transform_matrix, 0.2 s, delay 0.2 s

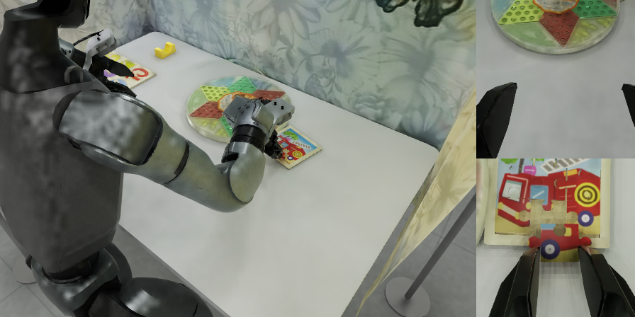R 349 -133 26, 53 -11 -84, -19 -98 1, 28. L 234 187 127, 65 -48 -58, -59 -81 1, 81. Camera -156 -451 579, 55 46 -70, 64 -77 0
right matrix: 0.827 -0.193 0.528 0.349 -0.159 -0.981 -0.109 -0.133 0.539 0.006 -0.842 0.026; gripper: 0.028
left matrix: 0.478 -0.588 0.652 0.234 -0.335 -0.809 -0.483 0.187 0.812 0.012 -0.584 0.127; gripper: 0.081

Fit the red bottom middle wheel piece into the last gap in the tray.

right matrix: 0.816 -0.219 0.534 0.366 -0.180 -0.976 -0.125 -0.128 0.549 0.006 -0.836 0.023; gripper: 0.023
left matrix: 0.479 -0.588 0.652 0.233 -0.336 -0.809 -0.483 0.187 0.811 0.012 -0.585 0.127; gripper: 0.082
